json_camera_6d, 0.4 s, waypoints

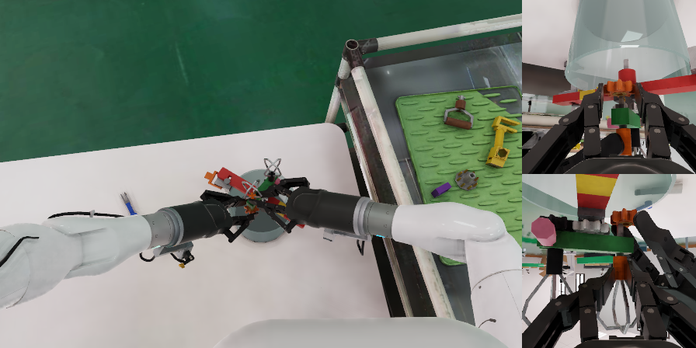R -6 52 884, -81 -11 58, -38 84 -38, 14. L -27 78 930, 57 -6 82, -56 -76 33, 33. Camera 1037, 0 -40 -92
{"right": {"position": [-0.006, 0.052, 0.884], "rotation": [0.451, 0.525, 0.721, -0.383, 0.844, -0.375], "gripper": 0.014}, "left": {"position": [-0.027, 0.078, 0.930], "rotation": [-0.599, 0.649, 0.469, -0.562, -0.758, 0.332], "gripper": 0.033}}

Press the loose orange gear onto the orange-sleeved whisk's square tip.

{"right": {"position": [-0.003, 0.054, 0.887], "rotation": [0.461, 0.524, 0.716, -0.382, 0.845, -0.373], "gripper": 0.000}, "left": {"position": [-0.025, 0.077, 0.932], "rotation": [-0.596, 0.648, 0.474, -0.562, -0.758, 0.331], "gripper": 0.000}}
